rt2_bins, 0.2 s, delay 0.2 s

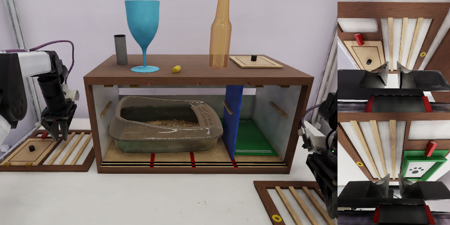R 221 -340 48, 5 0 -100, 2 -100 0, 27. L 510 375 53, 22 2 -98, 2 -100 -1, 26. Camera -145 6 425, 92 2 -40, 2 -100 0

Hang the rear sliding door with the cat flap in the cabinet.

0 128 128 128 128 128 128 175 128 128 128 128 127 128 178
